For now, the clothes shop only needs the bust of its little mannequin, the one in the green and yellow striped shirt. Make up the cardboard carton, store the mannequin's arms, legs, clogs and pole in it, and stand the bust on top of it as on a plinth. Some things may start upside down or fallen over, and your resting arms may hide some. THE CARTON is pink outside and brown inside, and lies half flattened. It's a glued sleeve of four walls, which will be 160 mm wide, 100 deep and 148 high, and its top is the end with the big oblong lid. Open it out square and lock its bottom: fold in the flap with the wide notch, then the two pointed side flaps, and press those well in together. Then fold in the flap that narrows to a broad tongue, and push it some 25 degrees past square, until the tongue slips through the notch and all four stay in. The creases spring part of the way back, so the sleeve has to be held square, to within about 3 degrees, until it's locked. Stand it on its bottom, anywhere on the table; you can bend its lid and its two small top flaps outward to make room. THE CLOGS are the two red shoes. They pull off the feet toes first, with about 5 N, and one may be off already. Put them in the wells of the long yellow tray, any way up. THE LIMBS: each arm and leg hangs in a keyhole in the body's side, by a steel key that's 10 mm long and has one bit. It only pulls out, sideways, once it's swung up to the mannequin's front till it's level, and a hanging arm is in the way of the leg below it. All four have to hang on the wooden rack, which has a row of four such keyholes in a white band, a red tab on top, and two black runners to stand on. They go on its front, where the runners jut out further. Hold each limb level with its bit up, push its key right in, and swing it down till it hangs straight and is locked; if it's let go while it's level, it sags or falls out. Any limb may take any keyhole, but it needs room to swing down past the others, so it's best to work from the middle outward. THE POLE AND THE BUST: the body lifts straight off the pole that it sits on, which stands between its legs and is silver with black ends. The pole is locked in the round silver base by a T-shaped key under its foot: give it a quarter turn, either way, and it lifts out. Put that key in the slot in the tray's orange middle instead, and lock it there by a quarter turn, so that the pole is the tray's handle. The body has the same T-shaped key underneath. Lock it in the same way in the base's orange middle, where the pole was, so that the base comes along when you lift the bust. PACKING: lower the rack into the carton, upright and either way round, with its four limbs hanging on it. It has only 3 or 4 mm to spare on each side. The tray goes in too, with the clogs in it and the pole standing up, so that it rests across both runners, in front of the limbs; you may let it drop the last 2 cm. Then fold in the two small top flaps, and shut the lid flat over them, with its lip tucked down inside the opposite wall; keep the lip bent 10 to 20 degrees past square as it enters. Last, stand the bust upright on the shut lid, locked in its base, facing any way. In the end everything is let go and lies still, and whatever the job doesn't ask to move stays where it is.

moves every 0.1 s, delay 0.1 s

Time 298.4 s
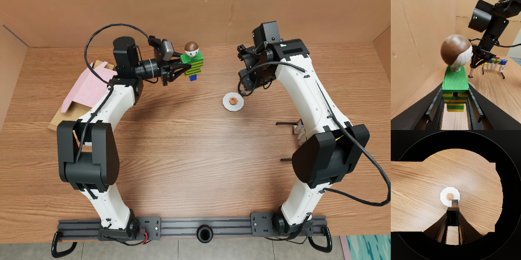C570 R546658351488595530592499540020 L495639359595511531531499405034

R535500497502497500490
R539499496501497500504
R537497494500496500500
R535498491500496500500
R522500492499496501500
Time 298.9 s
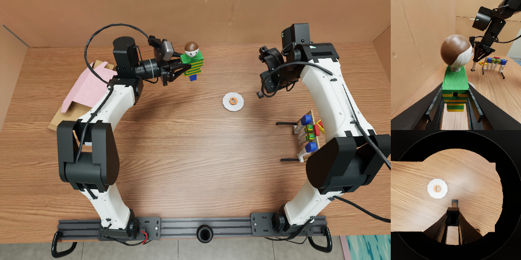C570 R563657348489595530592498540020 L495639359595511531531499405034

R523495496501495501500 L511508498
R526489499503495501500 L522516497499499500490
R533484501504496500500 L530525496497498500490
R525484503504496500500 L530530493493498500490
R525489504503495500500 L533534493492498500490
